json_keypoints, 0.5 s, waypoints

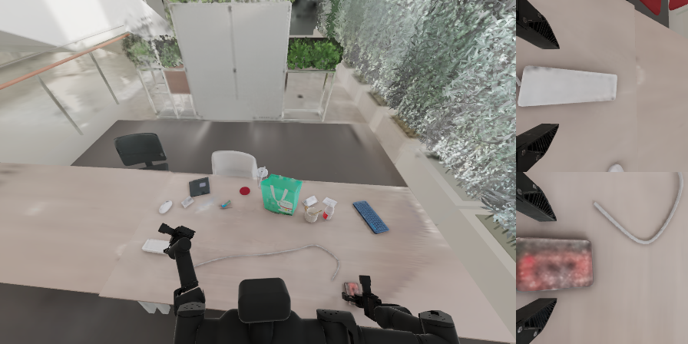R 242 -528 10, 42 0 -91, -3 -100 -1, 108. L 477 599 97, 7 68 -73, 99 -10 0, 108. Camera -51 0 1299, 70 2 -71, 3 -100 -1
{"right": {"points": [190.8, -527.7, 118.5, 243.5, -464.1, 10.4, 240.1, -592.1, 9.2]}, "left": {"points": [467.9, 518.0, 184.6, 540.2, 592.5, 96.6, 412.9, 605.8, 96.5]}}

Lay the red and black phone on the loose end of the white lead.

{"right": {"points": [193.8, -528.7, 115.0, 245.4, -491.5, 6.5, 243.8, -566.8, 6.1]}, "left": {"points": [468.1, 517.9, 184.6, 540.2, 592.4, 96.6, 412.9, 605.7, 96.5]}}
